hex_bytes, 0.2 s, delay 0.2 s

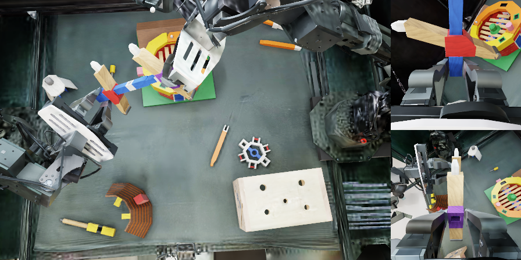R -41 487 207, -57 81 -11, 32 35 88, 22. L -186 606 210, 16 48 86, 56 68 -48, 17. Camera 901, 0 97 23, 100 0 0

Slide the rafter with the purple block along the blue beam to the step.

8028018027FE80B806FFF7F88007F48067FB817FFF
